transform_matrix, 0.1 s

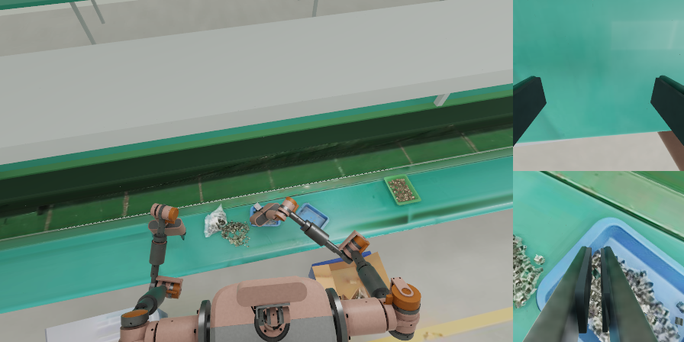R 555 3 56, 48 33 -81, 57 -82 0, 6. L 446 409 87, -2 0 -100, -1 -100 0, 78. Camera -81 31 1386, 56 -3 -83, -9 -100 -2
right matrix: 0.666 0.572 0.480 0.555 0.467 -0.820 0.330 0.003 0.582 0.004 -0.813 0.056; gripper: 0.006
left matrix: 1.000 -0.010 -0.023 0.446 -0.010 -1.000 0.002 0.409 -0.023 -0.002 -1.000 0.087; gripper: 0.078

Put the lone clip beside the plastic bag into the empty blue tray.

right matrix: 0.668 0.567 0.482 0.552 0.464 -0.824 0.326 -0.035 0.582 0.005 -0.813 0.056; gripper: 0.000
left matrix: 1.000 -0.011 -0.023 0.446 -0.011 -1.000 0.002 0.409 -0.023 -0.002 -1.000 0.087
